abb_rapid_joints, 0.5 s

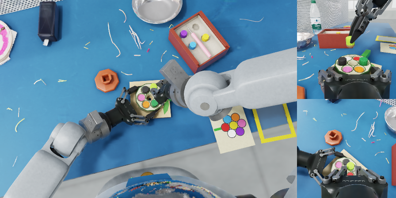R joints 24 46 -96 127 110 -17 44, 367 -54 100, 38 31 -87, 62 -78 0, 21. L joints 78 -58 1 -98 -12 1 28, 359 -45 21, 41 -85 -33, -90 -44 0, 90. Camera 80 2 1021, 27 -4 -96, -13 -99 0
T_ROB_R: MoveAbsJ [23.6,46.3,-95.9,127.1,110.2,-16.8,44.4], vmax, fine, tool0;
T_ROB_R: g_MoveTo 21.0;
T_ROB_L: MoveAbsJ [77.9,-57.7,1.2,-98.2,-12.3,0.6,28.0], vmax, fine, tool0;
T_ROB_L: g_MoveTo 90.0;

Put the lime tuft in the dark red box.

T_ROB_R: MoveAbsJ [25.8,42.5,-92.8,123.7,118.7,-14.8,48.5], vmax, fine, tool0;
T_ROB_R: g_MoveTo 0.0;
T_ROB_L: MoveAbsJ [77.9,-57.6,1.2,-98.2,-12.3,1.0,28.0], vmax, fine, tool0;
T_ROB_L: g_MoveTo 49.4;
